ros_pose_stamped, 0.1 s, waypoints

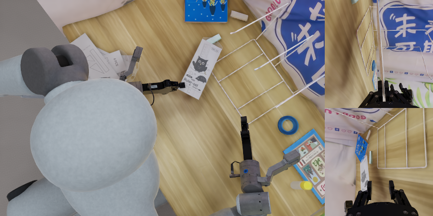R 398 -82 140, 46 78 -43, 7 -51 -85, 34. L 289 130 91, 93 -35 -15, 16 1 99, 4. Camera 108 -74 1235, 8 14 -99, 88 -47 0
right_pose: {position: {x: 0.3976, y: -0.0820, z: 0.1400}, orientation: {x: -0.841, y: 0.087, z: -0.224, w: 0.485}}
right_gripper: {position: 0.0340}
left_pose: {position: {x: 0.2886, y: 0.1300, z: 0.0914}, orientation: {x: 0.608, y: 0.453, z: 0.352, w: 0.549}}
left_gripper: {position: 0.0037}

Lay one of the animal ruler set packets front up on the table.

right_pose: {position: {x: 0.3712, y: -0.0259, z: 0.1087}, orientation: {x: -0.764, y: 0.146, z: -0.102, w: 0.620}}
right_gripper: {position: 0.0334}
left_pose: {position: {x: 0.3298, y: 0.0950, z: 0.0955}, orientation: {x: 0.591, y: 0.467, z: 0.360, w: 0.551}}
left_gripper: {position: 0.0000}
